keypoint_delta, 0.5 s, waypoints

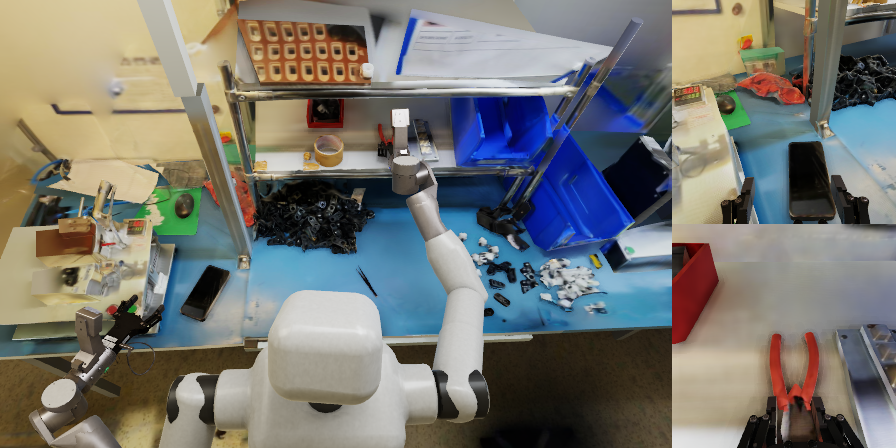R 177 864 880, -5 47 88, 100 0 5, 33. L -463 941 386, 32 27 91, 94 1 -33, 70. Camera 1133, 1 83 56, 100 -1 0

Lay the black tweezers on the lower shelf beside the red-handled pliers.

R501495497480501499515501502
